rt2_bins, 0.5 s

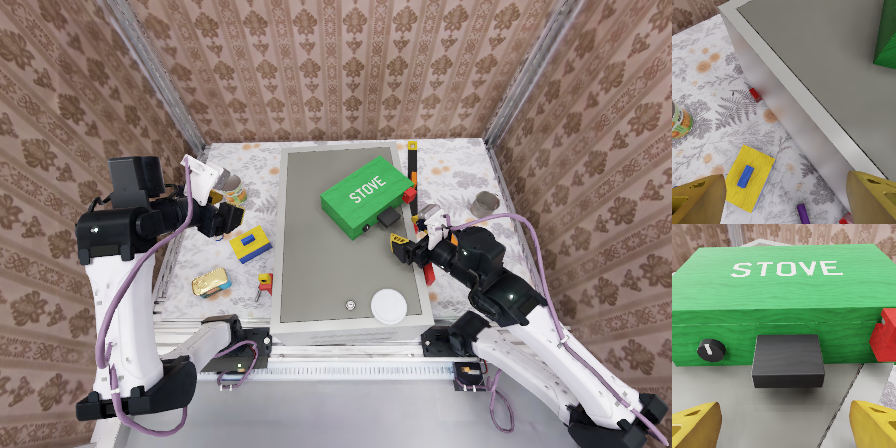R 212 -139 262, 73 60 -31, 63 -77 0, 64. L 233 249 343, 62 -40 -67, -54 -84 1, 59. Camera -108 3 845, 50 3 -87, 0 -100 -3

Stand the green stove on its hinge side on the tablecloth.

0 146 142 123 131 123 127 78 128 128 128 128 128 128 89
